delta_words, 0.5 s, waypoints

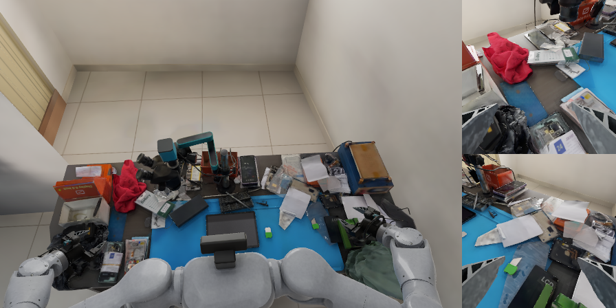R 461 1080 425, -46 58 68, 82 -2 57, 82. L -548 1089 335, 32 64 70, 88 7 -47, 83. Camera 1244, -1 83 56, 100 1 0

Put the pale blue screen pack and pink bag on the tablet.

L right 9 down 5 away 1 tipnear 6 cw 27 tipleft 22
